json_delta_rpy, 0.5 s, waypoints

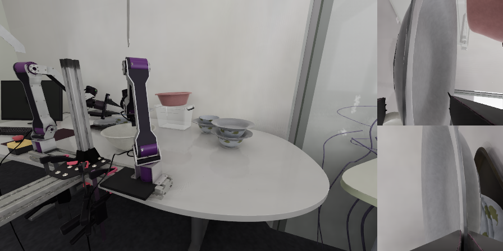R 360 59 174, 79 55 -28, -23 -16 -96, 3. L 379 203 182, 61 -73 -31, 20 -24 95, 39. Camera -372 -583 348, 90 36 -27, 37 -93 0

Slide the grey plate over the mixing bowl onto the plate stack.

{"right": {"position": {"x": -0.1, "y": -0.2, "z": 0.1}, "rotation": {"roll": 0.0, "pitch": -0.1, "yaw": 0.0}, "grip": 0.00}, "left": {"position": {"x": 6.0, "y": -9.4, "z": -8.0}, "rotation": {"roll": 0.0, "pitch": 0.1, "yaw": 0.0}, "grip": 0.00}}
